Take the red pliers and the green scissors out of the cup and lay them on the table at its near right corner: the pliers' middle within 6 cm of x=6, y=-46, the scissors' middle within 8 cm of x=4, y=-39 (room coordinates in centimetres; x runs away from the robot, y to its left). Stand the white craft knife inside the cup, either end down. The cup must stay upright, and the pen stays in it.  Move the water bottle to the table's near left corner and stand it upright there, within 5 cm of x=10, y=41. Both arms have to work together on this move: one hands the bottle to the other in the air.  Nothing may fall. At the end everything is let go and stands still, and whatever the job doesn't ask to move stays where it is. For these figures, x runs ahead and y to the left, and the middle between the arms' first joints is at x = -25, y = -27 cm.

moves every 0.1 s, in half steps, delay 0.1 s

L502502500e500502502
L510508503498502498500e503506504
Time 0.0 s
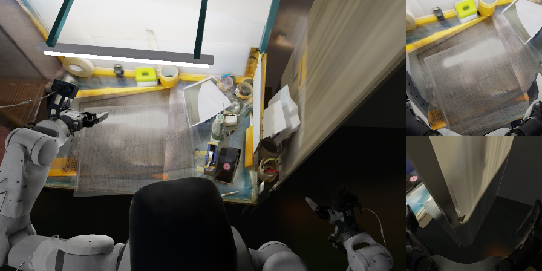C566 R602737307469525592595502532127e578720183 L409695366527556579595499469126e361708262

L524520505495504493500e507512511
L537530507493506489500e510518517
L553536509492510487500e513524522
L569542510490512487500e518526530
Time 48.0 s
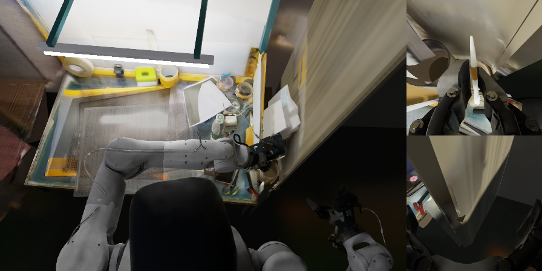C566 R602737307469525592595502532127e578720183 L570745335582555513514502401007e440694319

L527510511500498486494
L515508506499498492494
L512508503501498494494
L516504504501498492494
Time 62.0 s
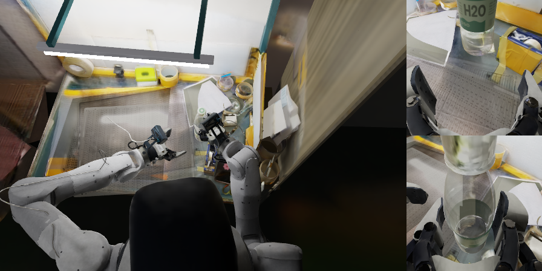C566 R494741376436520574576500565061e541765259 L477759363583521552553500415107e372703291

R443500473500478498490
R443500471500482498490
R443500469500482500490
R455500474500486500490
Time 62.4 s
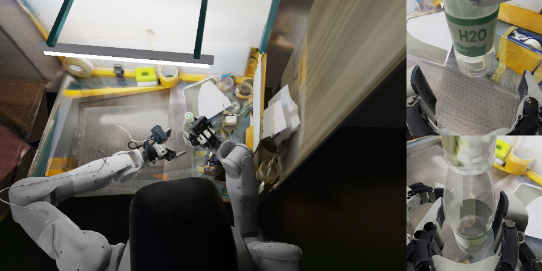C566 R483742370426520564565500576061e541764261 L477759363583521552553500415107e372703291

R475500487500492500490
R479498489500494500490
R477500487500494500490
R476498485500494500490
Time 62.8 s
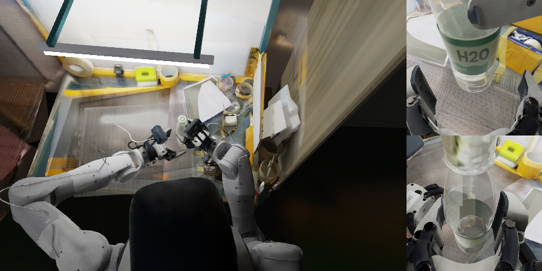C566 R477742367422520560561500579061e540764261 L477759363583521552553500415107e372703291

R479500487500494500490
R483502490
R487502492500496500490
R487502492
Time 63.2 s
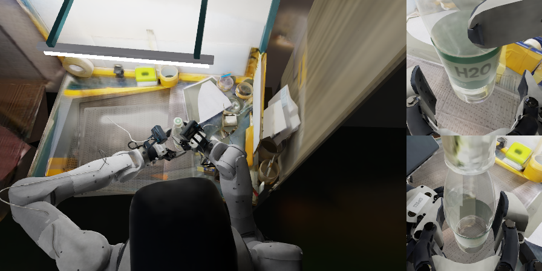C566 R474741365420520557558500581061e539764261 L477759363583521552553500415107e372703291

R487500492500496500490
R487500490
R491500495
R494502497 L500500500500500500460
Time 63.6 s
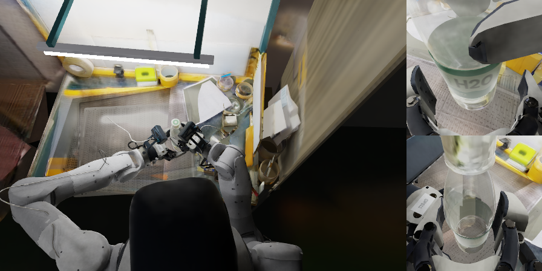C566 R472741364419520556557500582061e539764260 L477759363583521552553500415107e372703291

L500500500500500500460
L500500500500500500460
L500500500500500500474
L502498498500502500485
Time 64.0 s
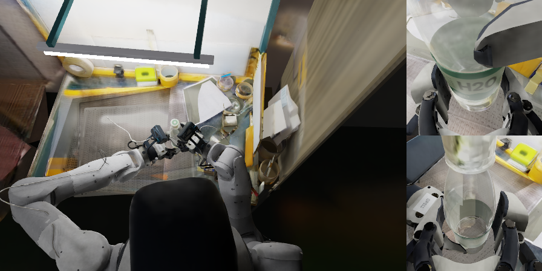C566 R471741364419520556557500582061e539764260 L477759364583521552553500415066e372703291

L502498498500500500485
L502500498500500500485
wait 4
R500500500500498500523
R500500500500498500523
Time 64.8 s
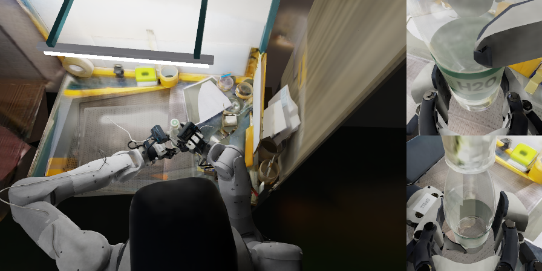C566 R471741363419520556557500582063e539764260 L477759364583521552553500415066e372703291

R500500500500500498518
L494502503
L494502503
L496500503
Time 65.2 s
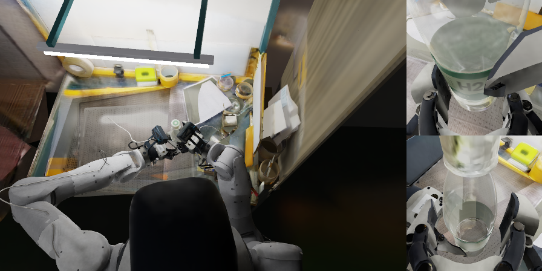C566 R471742363419520555556500583083e539764260 L478759363583521551553500415066e372703291

L496500503
R515488490
R528480481
R539476479
R539478477
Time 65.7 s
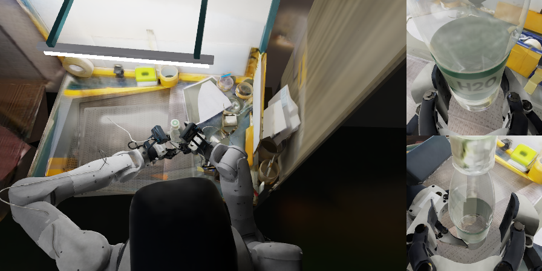C566 R474739361419520555556499583083e540764260 L477759363583521552553500415066e372703291

R526488487
R522490489
R522490485
R524486487
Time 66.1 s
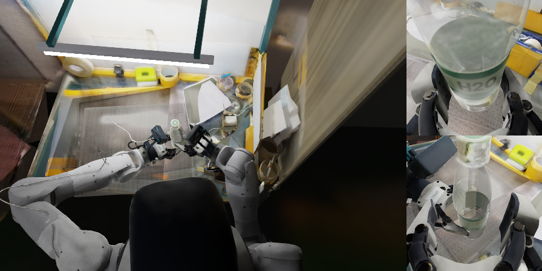C566 R479735357419520555556499583083e542765258 L477759363583521552553500415066e372703291

R515494492
R513496494
R513496494
R515494494
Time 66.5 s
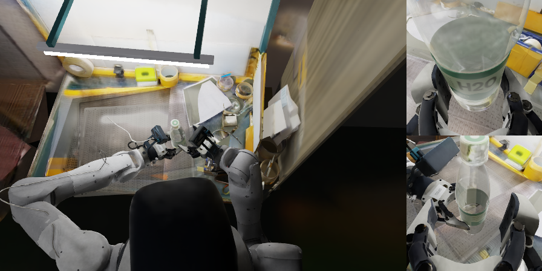C566 R482733356419520555556499583083e543765257 L477759363583521552553500415066e372703291

R513496494
R511496493
R511498495
R511496495
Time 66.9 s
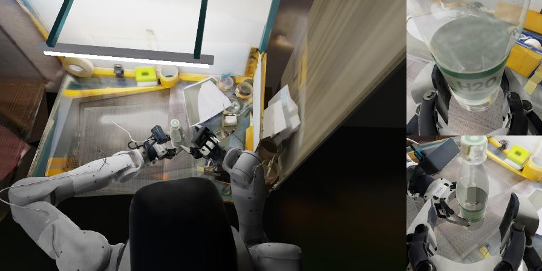C566 R484732354419520555556499583083e544765257 L477759363583521552553500415066e372703291

R508500497
R504502499
R502504500
hold
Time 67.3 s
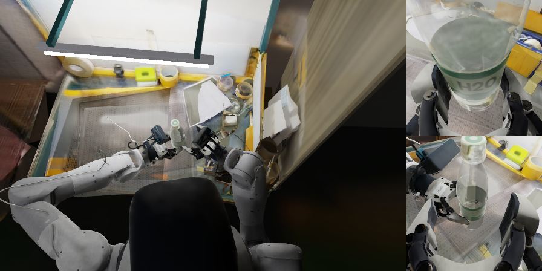C566 R485731354419520555556499583083e545765257 L477759363583521552553500415066e372702291

hold
L489502505500498502490e498496498
L453506520501492506490e489482493
L400510542503482512490e478466481
L345510564504472519490e468452468
L296504572506462521490e461442453
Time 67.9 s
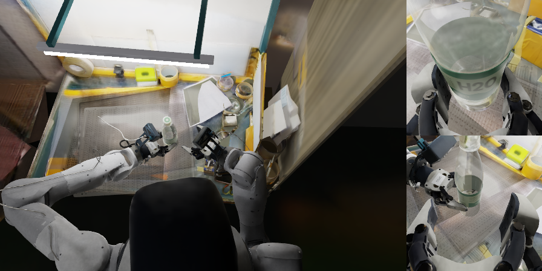C566 R485732354419520555556499583083e545765257 L464761369577525558559503420066e369698287

L252490568507454521490e457438438
L217478554508446519490e457440420
L196466529508438515490e461452407
L190464496509434509490e467466395
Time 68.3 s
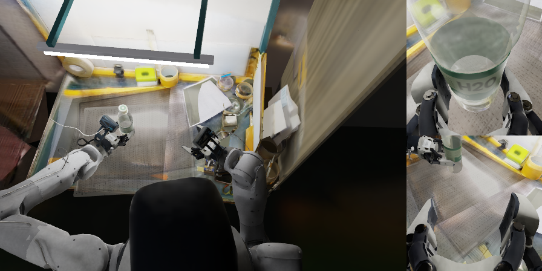C566 R485732354419520555556499583083e545765257 L414758381550530581582515444066e361687274

L197470459510434503490e473486388
L221484428510434497490e484504387
L254504401509436491490e493520394
L300528389506442487490e500538401
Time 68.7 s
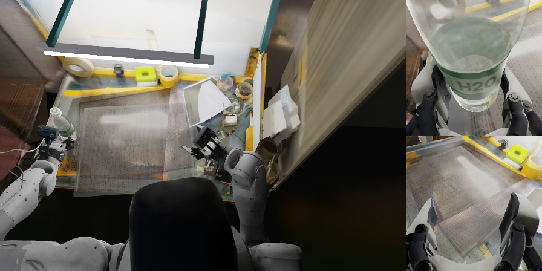C566 R485732354419520555556499583083e545765257 L356752372508524597598518487066e356685253

L335548383509446479490e507556408
L378566390507454479490e511560427
L431560419504466482490e512550449
L461548443504476486490e512538465
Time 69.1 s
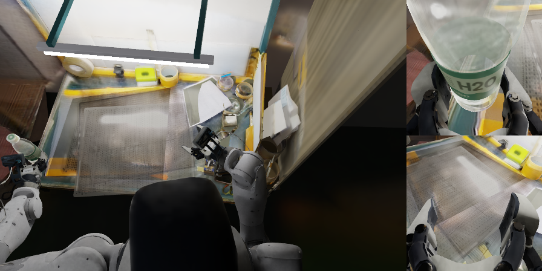C566 R485732354419520555556499583083e545765257 L326762351477521595597505522066e357693237

L480532465503486492490e508524481
L492514487500494496490e503510494
hold
hold
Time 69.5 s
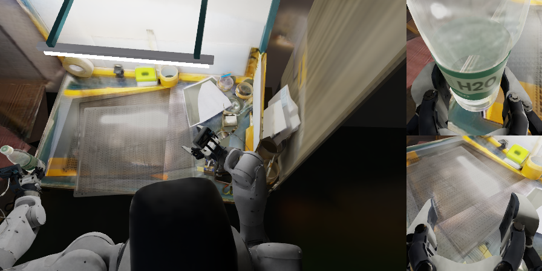C566 R485732354419520555556499583083e545765257 L322767345470521593595500531066e359698233

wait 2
L500504500
L500510500
L500514500
L502514500
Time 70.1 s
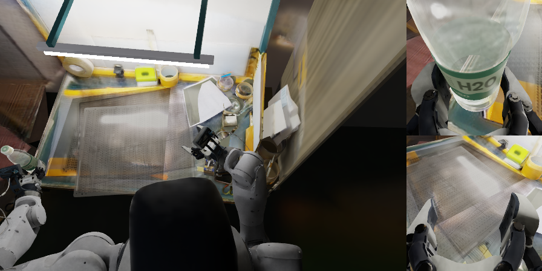C566 R485732354419520555556499583083e545765257 L322768345470521593595500531066e359698233

L502514500
L502514500
L502514500
L502514500
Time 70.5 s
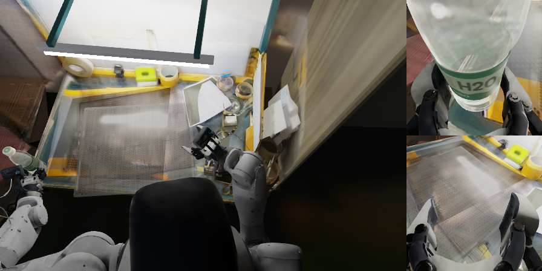C566 R485732354419520555556499583083e545765257 L322771345470521593595500531066e359700234

L500514500
L500514500
L502514500500502502490
L502516498
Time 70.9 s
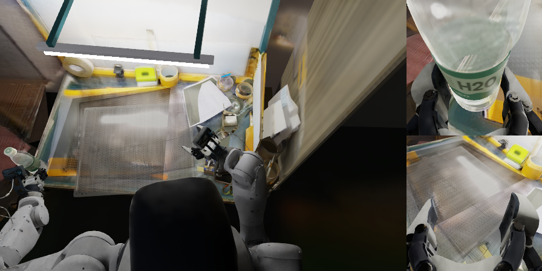C566 R485732354419520555556499583083e545765257 L322773345470520593595500531066e360703235

L500500500500500500490
L500500500
hold
hold
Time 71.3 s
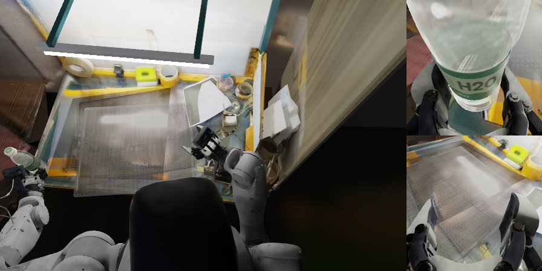C566 R485732354419520555556499583083e545765257 L322773346470520593595500531066e360703235

hold
L500502500500500500531
L500502500500500500531
L500502500500500500524
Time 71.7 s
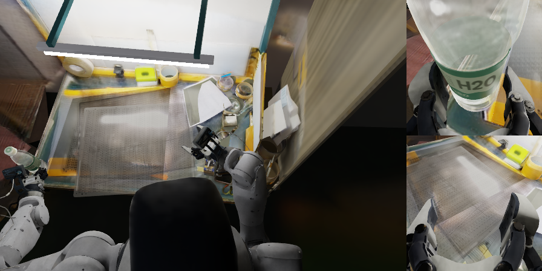C566 R485732354419520555556499583083e545765257 L322773346470520593595500531080e360703235

L500500500500500500507
hold
hold
hold
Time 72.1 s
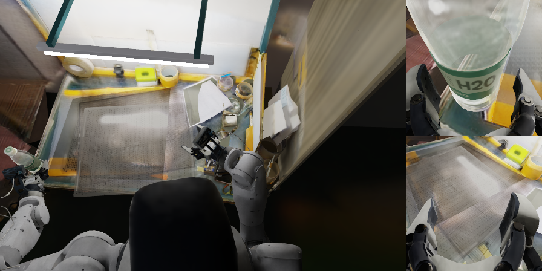C566 R485732354419520555556499583083e545765257 L322773346470520593595500531096e360703235

hold
L506488483
L512478465
L515472458
L516470456
L516468456
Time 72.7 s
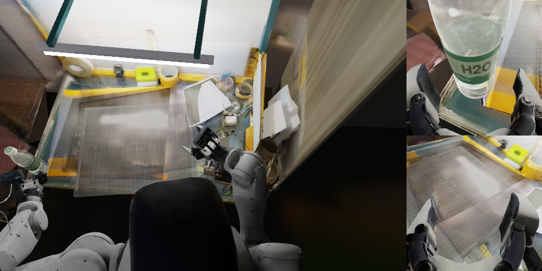C566 R485732354419520555556499583083e545765257 L324769339470520593595500531096e359697230

L514470453
L514470455
L514470455
L509482473
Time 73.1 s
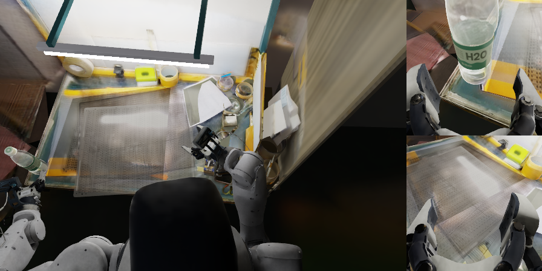C566 R485732354419520555556499583083e545765257 L327763330470520593595500531096e362692221

L503494490
hold
hold
hold
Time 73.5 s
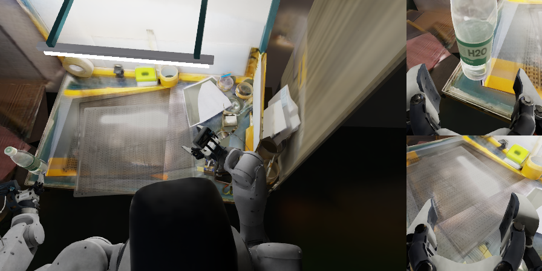C566 R485732354419520555556499583083e545765257 L327761328470520593595500531096e363691218

hold
hold
hold
hold
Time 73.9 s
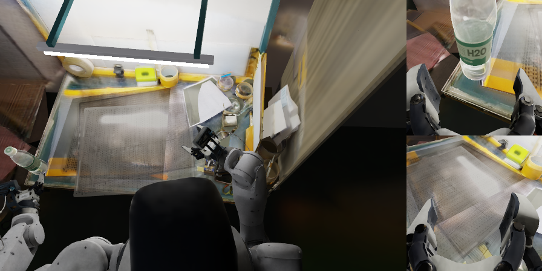C566 R485732354419520555556499583083e545765257 L327761328470520593595500531096e363691218

hold
hold
hold
hold
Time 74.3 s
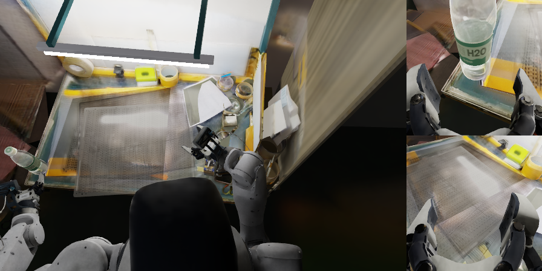C566 R485732354419520555556499583083e545765257 L327761328470520593595500531096e363691218

hold
hold
hold
hold
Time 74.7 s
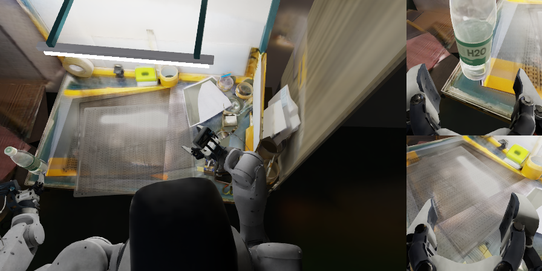C566 R485732354419520555556499583083e545765257 L327761328470520593595500531096e363691218

done
